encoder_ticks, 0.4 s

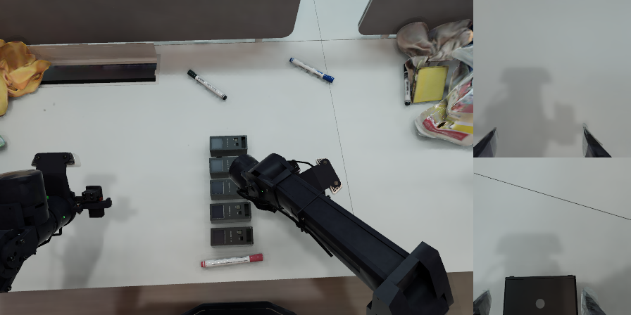R joints 39 118 92 -76 38 113, 341 -173 78, 22 -60 -77, -94 -34 -1, 63. L joints 0 72 56 -37 0 1, 338 304 143, 57 -1 -82, 0 -100 1, 60. Camera 158 -3 756, 38 -2 -93, -3 -100 1
2487,3390,3100,1180,2482,3335,63,2053,2865,2687,1629,2045,2054,60

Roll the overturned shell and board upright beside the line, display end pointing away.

2309,3284,3057,1280,2112,3084,64,2053,2865,2687,1629,2045,2054,61
